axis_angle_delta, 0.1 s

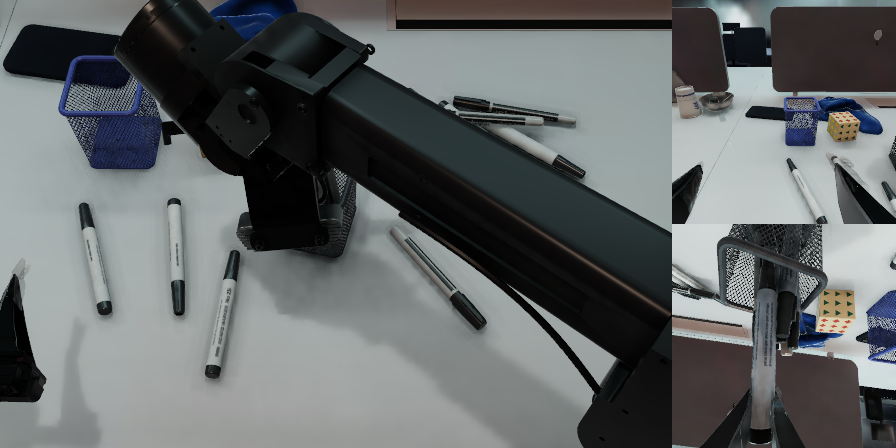R 403 39 188, 69 -7 -72, -2 99 -11, 15. L 247 291 159, 100 -3 -1, -3 -100 1, 88. Camera -24 -16 687, 53 3 -85, 1 -100 -2

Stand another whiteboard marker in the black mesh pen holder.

right position: 0.2 0.0 -2.3; rotation: 0.83 -0.49 0.26 1.2; gripper: 0.0
left rotation: 0.61 -0.76 -0.21 0.1
